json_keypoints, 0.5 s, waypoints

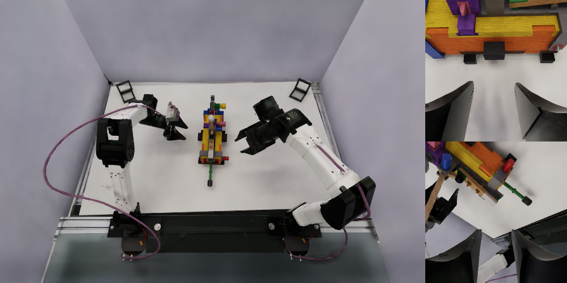R 244 -103 220, 30 32 -90, -79 -45 -42, 40. L 391 129 84, -5 -94 -35, -100 5 -1, 55. Camera -184 -1 961, 51 1 -86, 0 -100 -1
{"right": {"points": [207.7, -141.1, 328.4, 267.2, -89.7, 233.0, 220.1, -116.7, 207.8]}, "left": {"points": [396.6, 241.1, 125.9, 353.3, 130.8, 83.8, 428.4, 126.7, 84.5]}}

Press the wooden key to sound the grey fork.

{"right": {"points": [205.5, -142.7, 327.4, 265.2, -91.6, 231.9, 218.0, -118.7, 206.7]}, "left": {"points": [395.6, 242.5, 126.9, 351.4, 132.3, 85.0, 427.7, 128.1, 85.2]}}
